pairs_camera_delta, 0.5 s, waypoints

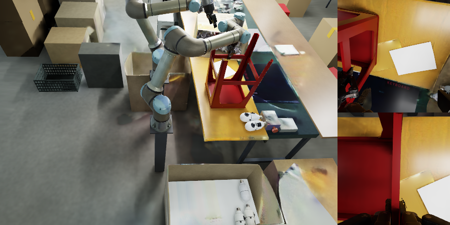R 455 -419 1708, -5 71 70, -6 -71 71, 10. L 337 -655 1700, 36 69 63, -21 -60 77, 88. Camera 1304, 5 -64 -77

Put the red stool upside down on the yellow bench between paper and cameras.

R: position x=+0 y=+3 z=+4 rotation rx=+0.0 ry=-0.1 rz=+0.1 grip=-10 | L: position x=+0 y=+0 z=+0 rotation rx=-0.1 ry=+0.0 rz=+0.0 grip=-1
